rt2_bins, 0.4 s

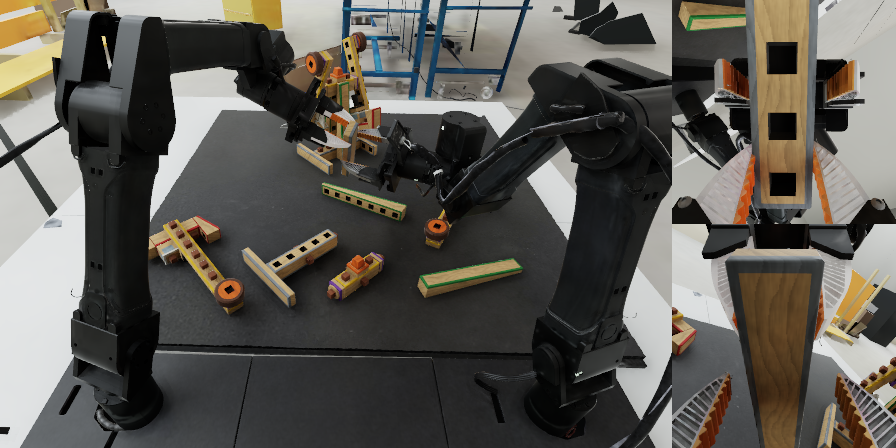R 388 -27 228, 45 89 0, 77 -39 52, 63. L 369 -1 270, -17 -89 -43, 77 -39 50, 31. Camera -218 11 557, 77 0 -64, 1 -100 1

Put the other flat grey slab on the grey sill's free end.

0 128 128 128 128 128 128 77 128 128 128 128 128 128 201
